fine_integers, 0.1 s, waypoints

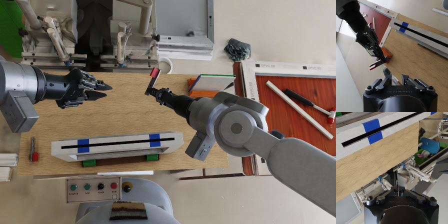R 381 -44 432, 50 53 -69, 9 75 65, 3. L 354 63 480, 24 -65 -72, -49 56 -67, 24. Camera 142 9 1068, 27 -15 -95, 0 -99 16
38091,-4429,43185,3619,25047,8943,337,35439,6346,48019,-8816,27493,-11641,2361

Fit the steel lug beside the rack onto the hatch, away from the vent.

38102,-3139,44561,2530,24740,9397,0,35385,6142,48574,-7439,27216,-11574,2409
